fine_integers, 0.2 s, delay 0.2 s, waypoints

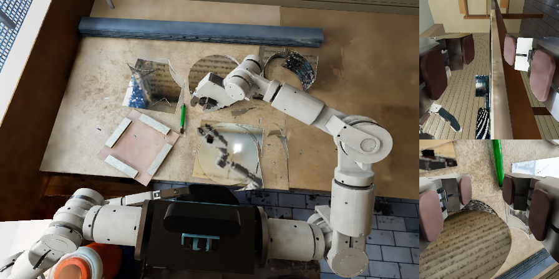R 546 72 142, 12 42 -90, 17 89 43, 51. L 146 98 5, 25 -97 1, 3 0 -100, 51. Camera 68 -9 1088, 31 2 -95, 8 -100 1
54646,7215,14183,2958,29686,6698,5127,14627,9847,489,-2398,20648,-20814,5125

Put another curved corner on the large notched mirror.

46362,-9614,15518,-2393,30743,5119,5099,14562,9835,496,-2415,20615,-20812,5093
